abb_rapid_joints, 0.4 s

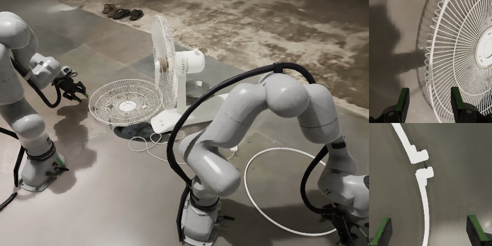R joints -36 31 -43 -131 42 148 -55, 60 -911 14, 0 0 -100, -82 -57 0, 90. L joints -24 2 45 -149 -56 140 42, 431 473 99, 25 -46 -85, 40 -75 53, 54. Camera -518 -479 1008, 70 22 -68, 31 -95 0
T_ROB_R: MoveAbsJ [-36.0,31.1,-43.3,-131.2,41.6,147.6,-55.0], vmax, fine, tool0;
T_ROB_R: g_MoveTo 90.1;
T_ROB_L: MoveAbsJ [-23.8,1.6,44.6,-149.0,-56.4,139.6,42.0], vmax, fine, tool0;
T_ROB_L: g_MoveTo 54.4;

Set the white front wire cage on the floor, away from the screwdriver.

T_ROB_R: g_MoveTo 90.8;
T_ROB_L: MoveAbsJ [-24.4,10.9,40.7,-146.2,-69.6,138.6,49.9], vmax, fine, tool0;
T_ROB_L: g_MoveTo 40.5;
